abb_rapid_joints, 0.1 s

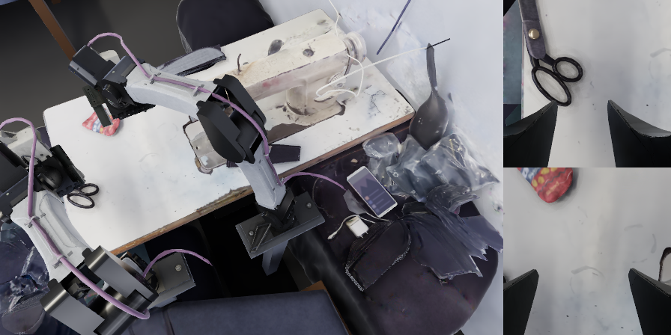R joints 36 110 99 -44 15 28, 400 70 159, 60 12 -79, 9 -99 -8, 86. L joints 22 63 48 -34 20 10, 280 248 150, 71 -8 -70, 3 -99 14, 47. Camera -203 -9 857, 40 -19 -90, -44 -90 -1
T_ROB_R: MoveAbsJ [35.9,110.1,98.6,-43.6,14.7,27.8], vmax, fine, tool0;
T_ROB_R: g_MoveTo 86.0;
T_ROB_L: MoveAbsJ [21.8,63.0,47.9,-33.6,19.9,9.8], vmax, fine, tool0;
T_ROB_L: g_MoveTo 46.9;

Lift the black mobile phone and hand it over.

T_ROB_R: MoveAbsJ [38.1,102.5,90.1,-44.3,19.9,36.2], vmax, fine, tool0;
T_ROB_R: g_MoveTo 87.0;
T_ROB_L: g_MoveTo 47.1;
